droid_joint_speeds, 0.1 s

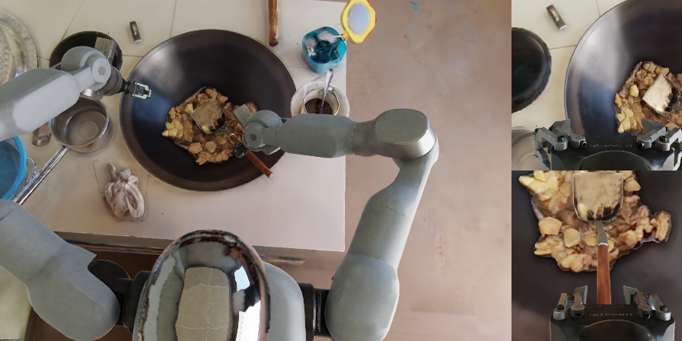R joints 22 71 -92 91 124 -34 32, 477 3 -16, 21 18 -96, 65 -76 0, 52. L joints -58 -36 118 -93 -132 40 -20, 566 327 144, 34 -6 -94, -17 -99 0, 101. Camera 4 -45 1211, 31 1 -95, 6 -100 1

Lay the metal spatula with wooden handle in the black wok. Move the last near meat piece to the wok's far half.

[0.67, -0.49, -0.20, 0.99, 0.14, 0.37, 0.15, 0.11, 0.00, 0.00, 0.00, 0.00, 0.00, 0.00, 0.00, 0.00]
